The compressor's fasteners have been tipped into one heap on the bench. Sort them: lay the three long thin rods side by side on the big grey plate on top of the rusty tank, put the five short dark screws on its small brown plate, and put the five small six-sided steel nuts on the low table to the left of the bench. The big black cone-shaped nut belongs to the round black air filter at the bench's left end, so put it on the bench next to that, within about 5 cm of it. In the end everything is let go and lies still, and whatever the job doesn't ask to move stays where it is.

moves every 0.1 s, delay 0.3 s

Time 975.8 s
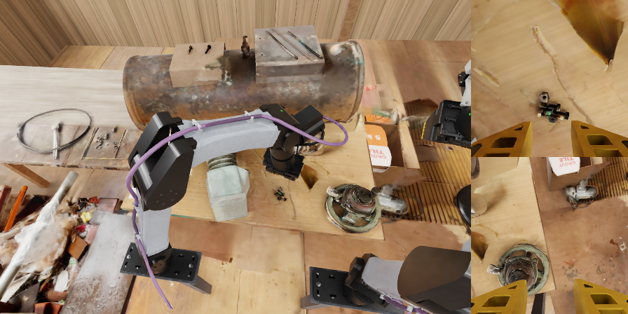C555 R594601330517590541593499465029 L524653342515598513587493452023

L502521496499500503500
L501519496
L501518496499500503500
L501518496499500503500
L500518495499500503500
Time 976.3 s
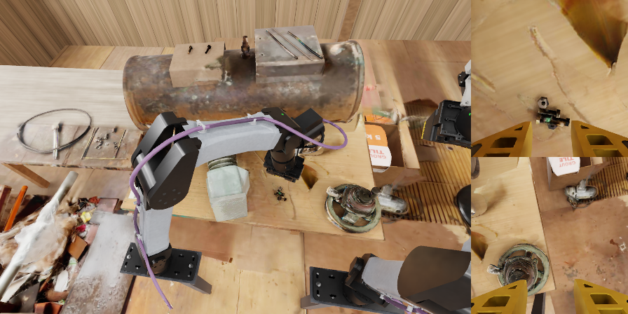C555 R594601330517590541593499465029 L524656342515598513587492452023

L500516496499500503500
L500509497
L501502500
hold
hold
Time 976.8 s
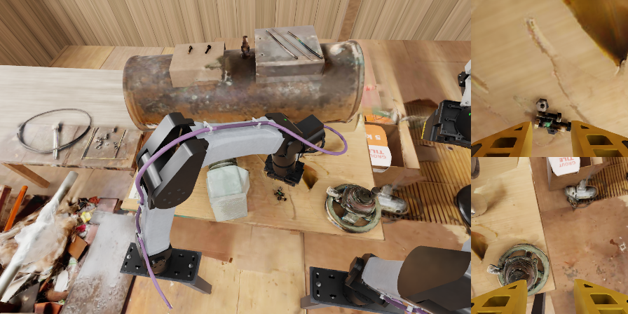C555 R594601330517590541593499465029 L524660341513599511587494452023

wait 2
L498508500498500502500
L496516500497500504500
L495521500496500505500
L495522500496500505500
L497514500497500504500
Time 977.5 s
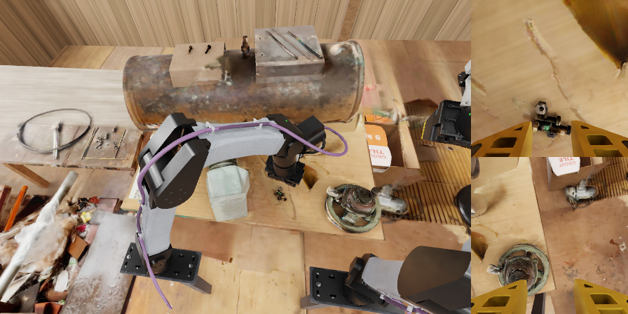C555 R594601330517590541593499465029 L525661341512599512588495452023

L498511500498500503500
L498509500
L499509501498500502500
L498508501
L497509500498500502500
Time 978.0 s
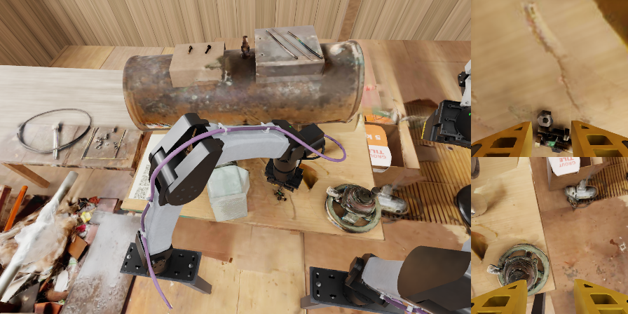C555 R594601330517590541593499465029 L523668340507599508588498452023

L498508500
L498507500498500502500
L497508499498500503500
L497507499498500503500
L498504500
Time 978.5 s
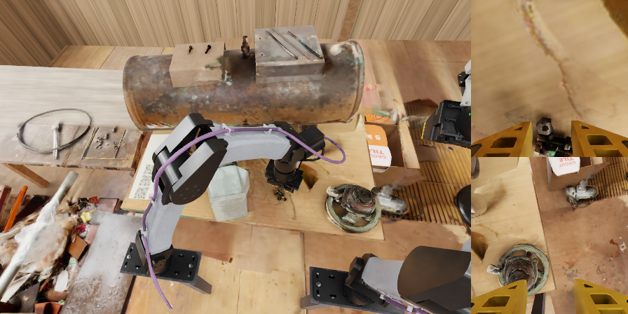C555 R594601330517590541593499465029 L524669340506600508588499452023

L498501501
L498501501
L498501501
L498501501
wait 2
L499500500499500501495
L499500500499500501495
L499500500499500500494
L499500499499500500494
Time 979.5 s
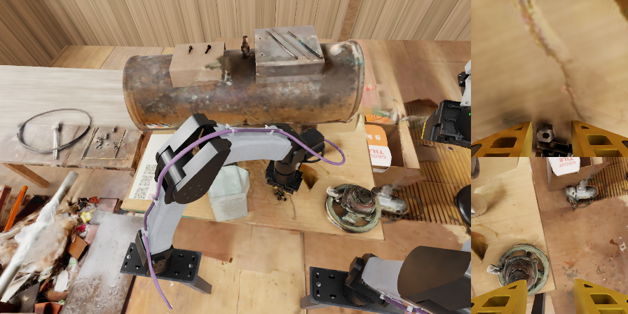C555 R594601330517590541593499465029 L523671340504600507588500452023

L499500499499500500494
L499500499499500500495
L499500499499500500495
L499500500499500500495
L499500500499500500495
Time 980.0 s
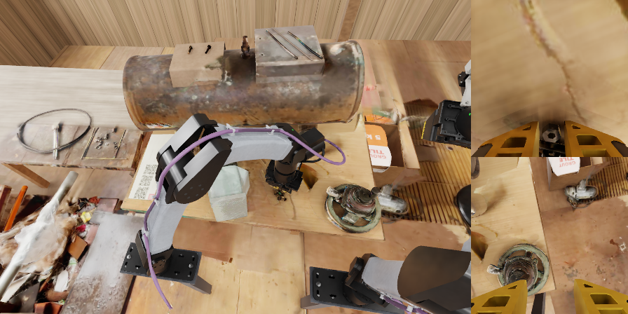C555 R594601330517590541593499465029 L523671340503600507588500452013

L499500500500500500495
L499500500500500500507
L500495501501500499500
L501491501501500497500
L503481502503500495500
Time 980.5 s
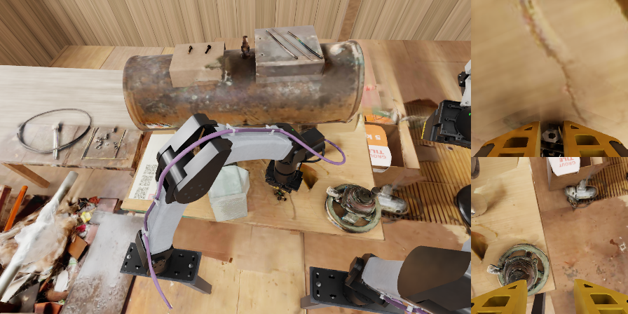C555 R594601330517590541593499465029 L523671340503600507588500452011

L504471503504500493500
L502452501505500492500
L500433500506500491500
L500432498506500491500
L502441499505500492500
L502461499504501494500
L501475498502501496500
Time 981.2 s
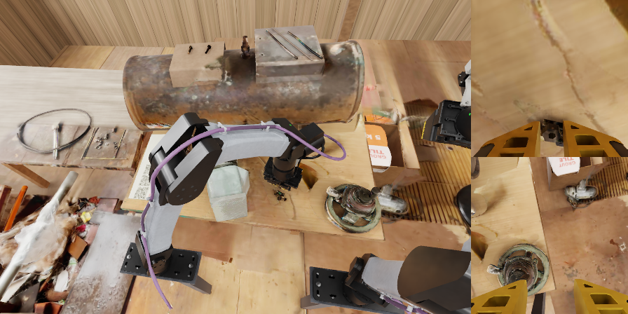C555 R594601330517590541593499465029 L522664340506600508588499452012

L501480498502501496500
L503480500503501495500
L504480501503500494500
L505480501504500494500
L505481501503500495500
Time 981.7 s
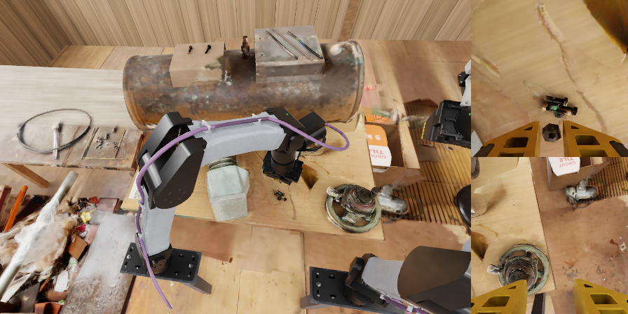C555 R594601330517590541593499465029 L522657340507599509588498452012

L504486501503500496500
L503493500
L502499500
L502500499
L502500500
